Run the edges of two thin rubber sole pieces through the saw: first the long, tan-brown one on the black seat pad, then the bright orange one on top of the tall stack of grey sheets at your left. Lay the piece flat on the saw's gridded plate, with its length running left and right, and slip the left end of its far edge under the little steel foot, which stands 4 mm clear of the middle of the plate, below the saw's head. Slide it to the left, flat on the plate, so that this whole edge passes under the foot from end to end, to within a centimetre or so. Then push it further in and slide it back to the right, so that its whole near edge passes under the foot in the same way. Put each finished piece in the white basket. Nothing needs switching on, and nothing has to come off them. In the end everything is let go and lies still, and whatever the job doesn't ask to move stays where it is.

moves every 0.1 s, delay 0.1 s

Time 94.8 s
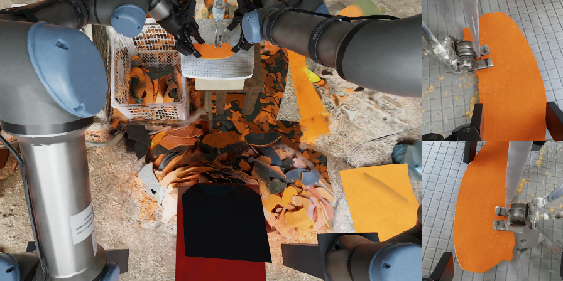C569 R518685409444582492486500599087 L494688403559580489482500402053

R500503506499500501500 L489498498
R500503507 L487498498500500501490
R501503506 L488498498
R501504506499500501500 L488498500
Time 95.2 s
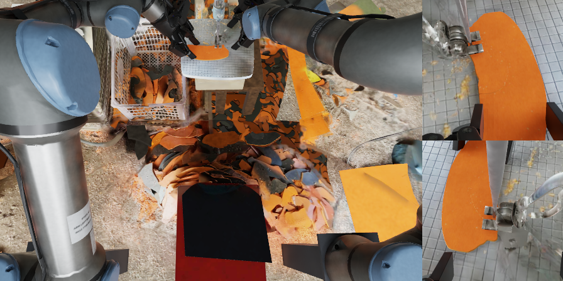C569 R518685412443581492486500599087 L490688401558580489482500402053

R500504507 L486498502501499501490
R500504506 L488498502
R500504505500500501500 L492498507
R501505506 L493499512
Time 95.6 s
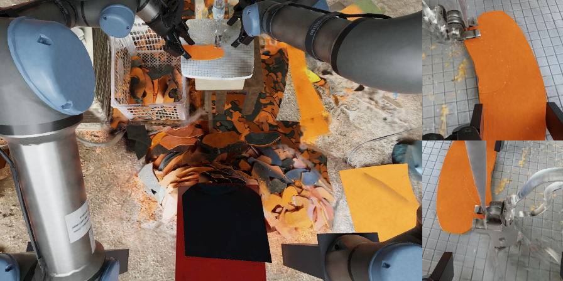C569 R518686414442581491485500599087 L486688402558581489482500402053

R501504506 L494499510
R500505506499500501500 L492500509
R500505506 L491499510500500501490
R500505505 L492499509
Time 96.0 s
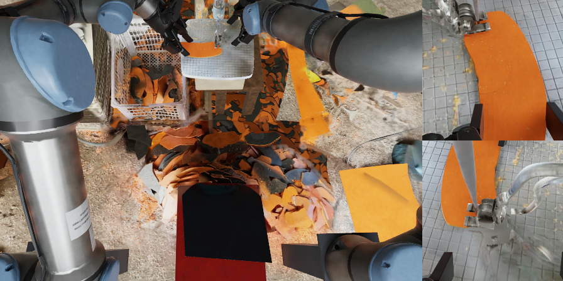C569 R518686416441580491485500599087 L484688405557581490482500402053

R501505504 L494500510
R501506505500500501500 L495500512
R501506507 L498500516
R500506506 L501499515
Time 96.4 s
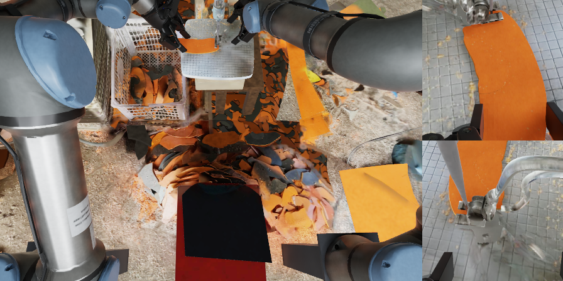C569 R518687418440579491485500599087 L482688409557582489482500402053

R500505501 L507500513500499501490
R501505497 L510500511
R502504494 L513500508
R501501495 L513500507
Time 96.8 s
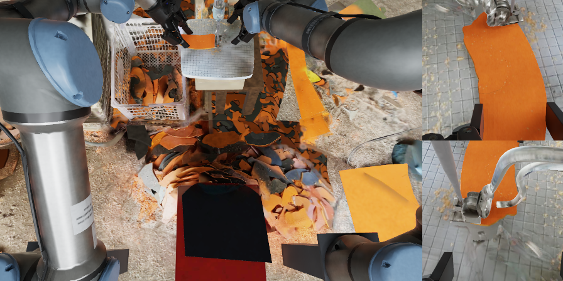C569 R518688419440579491485500599087 L485688413556582490483500401053

R500501497 L514500505
L515500505
L515500504
L515500503
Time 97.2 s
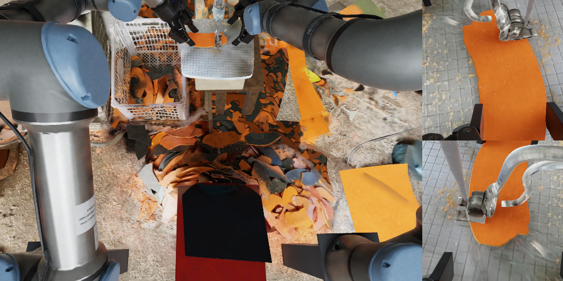C569 R518688418440579491485500599087 L490688415556582490483500401053

L509500502
L509500502
L509500502
L510500502500500501490
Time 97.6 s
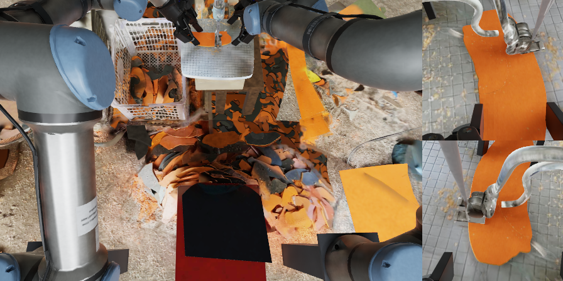C569 R518688418440579492485500599087 L493688416556582490483500401053

L509500502
L508500501
L508500501
L506500501
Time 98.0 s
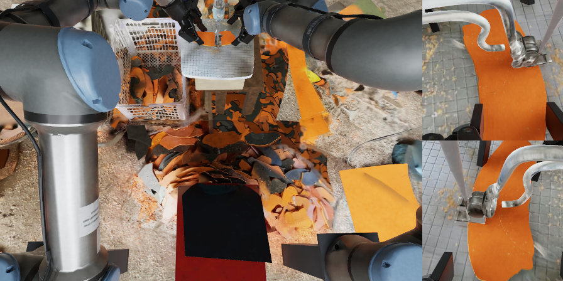C569 R518688418440579491485500599087 L497688416556583490483499401053

L506500501
L506500501
L506500501
L505500501
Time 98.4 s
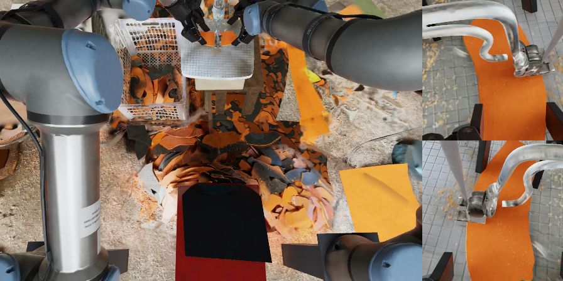C569 R518688418440579491485500599087 L499688416556583490483499401053

L505500500
L505500500
L503500501
L501500501500500500516
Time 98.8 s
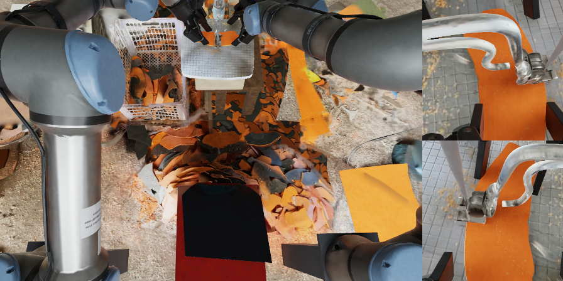C569 R518688418440579491485500599087 L501688416556583490483499401053

L500500501500500500516
L500500500500500500516
L500499500501500500505
hold
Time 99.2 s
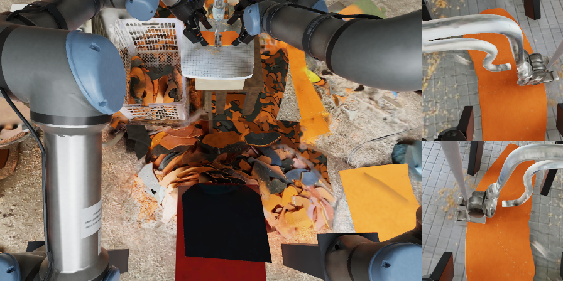C569 R518688418440579491485500599087 L501688417556583490483499401068

hold
L500498501
hold
hold
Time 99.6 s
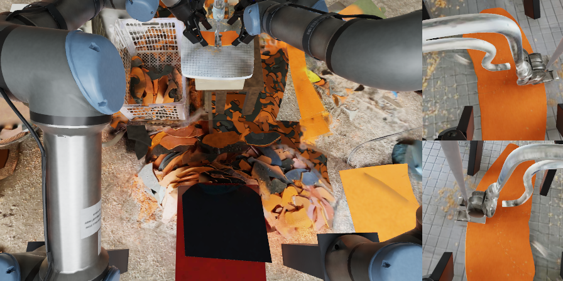C569 R518688418440579491485500599087 L501688416556583490483500401068

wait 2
L500499500
L500498500
L500497500
L500498499
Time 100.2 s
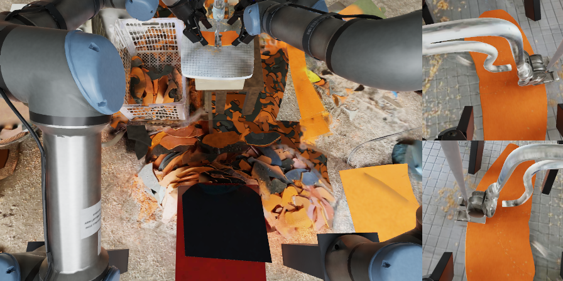C569 R518688418440579491485500599087 L501687417556583491483500401068

L500497500
L500497500
L500497500
L500497500
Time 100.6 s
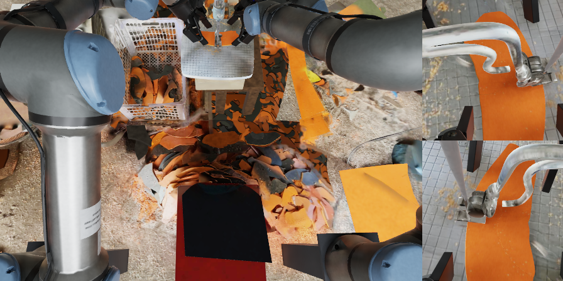C569 R518688418440579491485500599087 L501687416556583490483500401068

L500497500
L500497500
L500497500
L500497500
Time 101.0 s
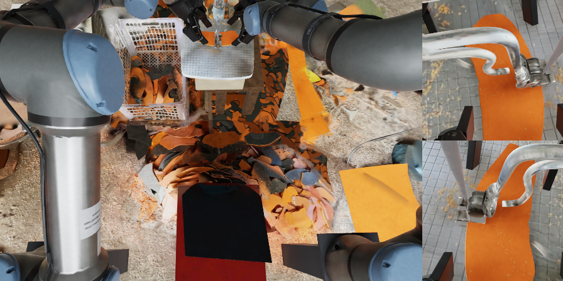C569 R518688418440579491485500599087 L501686416556583491483500401068

L500498501
hold
hold
hold
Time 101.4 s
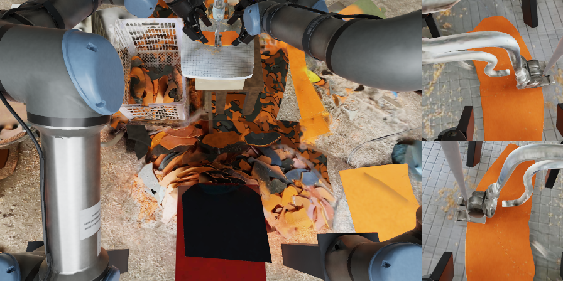C569 R518688418440579491485500599087 L501685417556583491483500401068

hold
R501500499499500501491
R501500498499500501491
R501500497500500501492
R501500497
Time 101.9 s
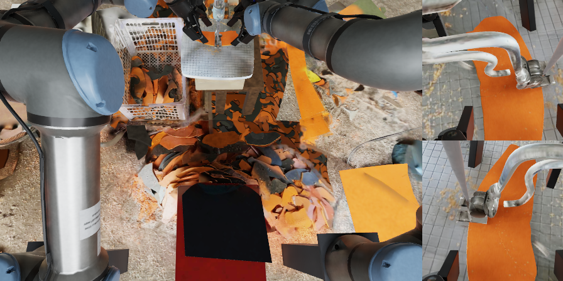C569 R518689417439579491485501599079 L501685417556583491483500401068

R501498498
R501497499
R500497500500500500472
R500497500500500500472
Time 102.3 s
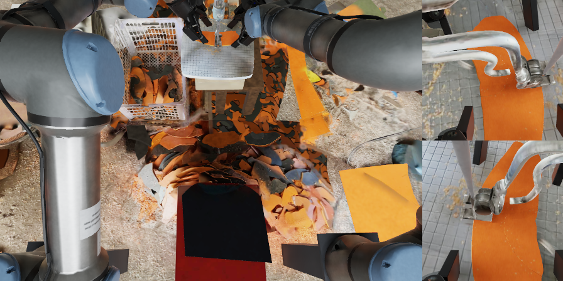C569 R519689416439579491485500599079 L501685417556583491483500401068

R500496501500500500472
R501499500500500499486
R501497500500500499494
R501497501501500500494
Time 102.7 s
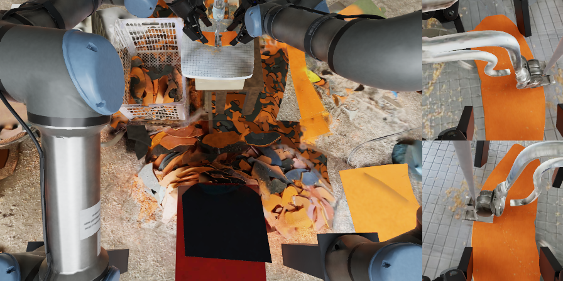C569 R519689416439579491485501599057 L501685417556583491483500401068

R501497500500500500494
R500498501
R500497501
R500497502
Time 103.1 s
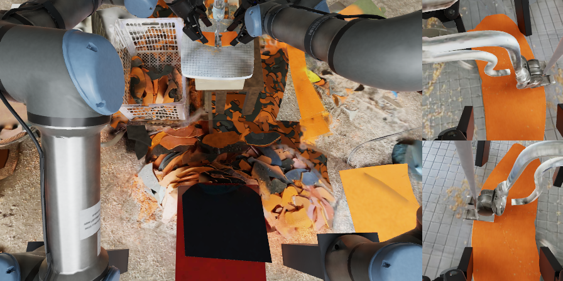C569 R519688416439579490485501599057 L501685417556583491483500401068

R500498501
R500498501
hold
hold
hold
hold
R500499501
R499501501
R499502501
R499502501
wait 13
R502501500 L499500496
R505500500 L498499493
R508500500 L498499489
R511501500500501499490 L497497490
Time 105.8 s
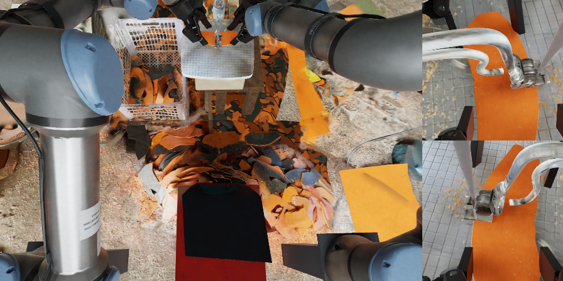C569 R520688417439579491485500599057 L501686415555583490483500401068

R513501499500500498490 L497498489
R516502498 L496497488500499500500
R512502498 L497497492
R512502496 L497497492
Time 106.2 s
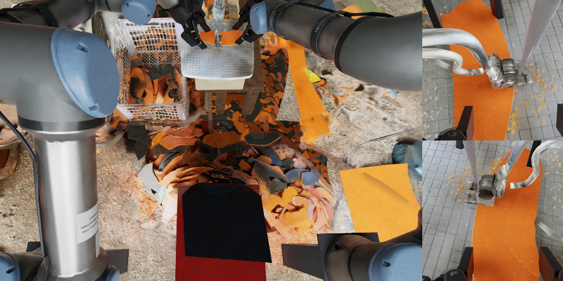C569 R524688417440580491485500599057 L500685411555583490483500401068

R512502495500500499490 L497498491
R511502495 L498498491
R510502495 L497497491500500499500
R512502494 L497497489
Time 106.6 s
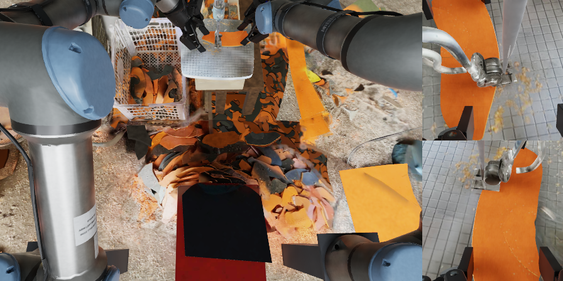C569 R528687416441580492486500599057 L499685407556583490484499401068

R510502495 L497497490
R510502495500500499490 L497497490
R511503493 L497498489501499499500
R510503494 L497498490
